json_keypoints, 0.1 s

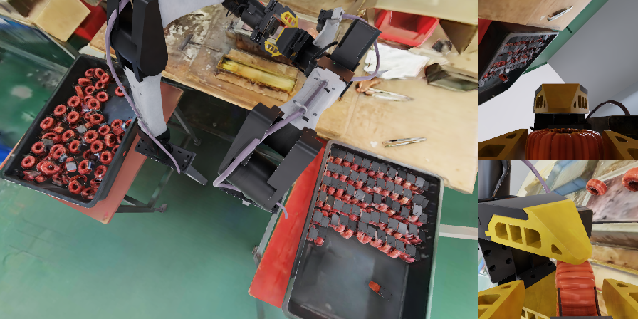R 370 -105 242, 56 79 -27, 43 -55 -71, 54. L 379 -100 237, -10 -95 -29, 71 -28 65, 50. Camera -77 -168 654, 23 12 -96, 41 -91 -1
{"right": {"points": [302.8, -199.0, 274.2, 353.4, -84.1, 268.1, 385.7, -125.3, 215.1]}, "left": {"points": [391.7, 13.8, 272.1, 404.1, -110.0, 259.5, 354.7, -90.5, 214.0]}}

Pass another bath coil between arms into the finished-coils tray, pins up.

{"right": {"points": [305.6, -200.7, 272.8, 357.9, -86.8, 264.5, 389.3, -129.2, 212.1]}, "left": {"points": [391.5, 13.8, 272.2, 389.1, -104.1, 245.7, 369.7, -96.4, 227.8]}}
